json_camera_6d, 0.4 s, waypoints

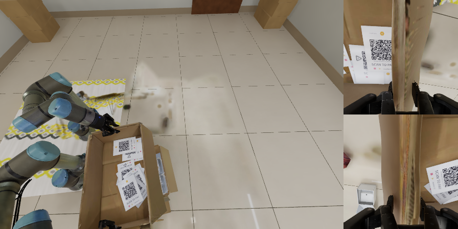R -221 498 545, 36 42 83, -18 -85 50, 43. L -324 84 785, 43 37 83, -24 -84 50, 33. Camera 1227, -2 -51 -86
{"right": {"position": [-0.221, 0.498, 0.545], "rotation": [-0.915, 0.332, 0.231, -0.181, -0.847, 0.500], "gripper": 0.043}, "left": {"position": [-0.324, 0.084, 0.785], "rotation": [-0.872, 0.408, 0.270, -0.238, -0.836, 0.495], "gripper": 0.033}}

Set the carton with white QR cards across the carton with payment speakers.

{"right": {"position": [-0.221, 0.501, 0.549], "rotation": [-0.916, 0.330, 0.227, -0.181, -0.848, 0.499], "gripper": 0.010}, "left": {"position": [-0.325, 0.084, 0.785], "rotation": [-0.872, 0.408, 0.270, -0.238, -0.836, 0.495], "gripper": 0.007}}
